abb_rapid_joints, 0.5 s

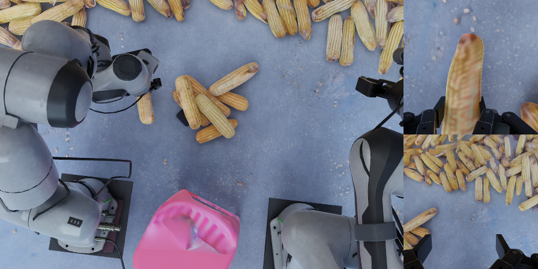R joints -4 -64 -7 -161 -2 126 -8, 350 -384 511, 49 2 -87, -1 -100 -2, 88. L joints -12 26 5 -149 61 178 -89, 386 223 63, 10 5 -99, 34 -94 -2, 47. Camera 71 -16 1304, 15 2 -99, 11 -99 0
T_ROB_R: MoveAbsJ [-3.7,-63.7,-7.4,-160.6,-1.6,125.7,-8.0], vmax, fine, tool0;
T_ROB_R: g_MoveTo 88.0;
T_ROB_L: MoveAbsJ [-11.8,25.6,4.6,-148.9,60.6,178.1,-89.1], vmax, fine, tool0;
T_ROB_L: g_MoveTo 47.1;

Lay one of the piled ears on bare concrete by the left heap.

T_ROB_L: MoveAbsJ [-22.6,31.9,15.3,-144.7,66.8,184.4,-99.5], vmax, fine, tool0;
T_ROB_L: g_MoveTo 7.5;
